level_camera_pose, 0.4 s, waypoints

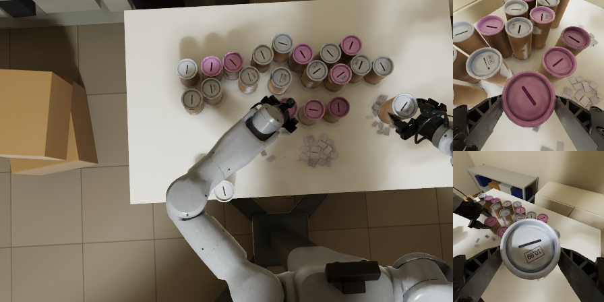R 493 1172 230, -39 71 59, 83 -1 56, 69. L 192 1382 261, 37 87 34, 68 0 -73, 69. Camera 1490, 0 100 9, 100 0 0
R623793307461571559583499556069 L548845315537587534568500427069

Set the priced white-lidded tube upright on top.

R623793307461571559583499556058 L551851315537587534568500427061
